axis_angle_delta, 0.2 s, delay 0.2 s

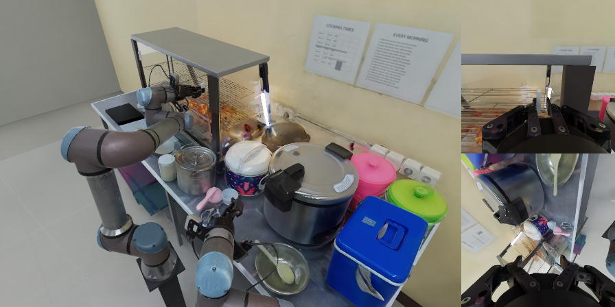R 221 129 420, 55 72 -42, -74 19 -64, 88. L 498 743 531, 97 11 -19, 12 -99 0, 25. Camera -53 -297 1062, 45 64 -63, 82 -58 0

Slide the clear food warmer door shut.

right position: 0.0 0.0 0.0
left position: -2.4 -0.5 2.4; rotation: -0.07 0.02 -1.00 0.5; gripper: 6.7
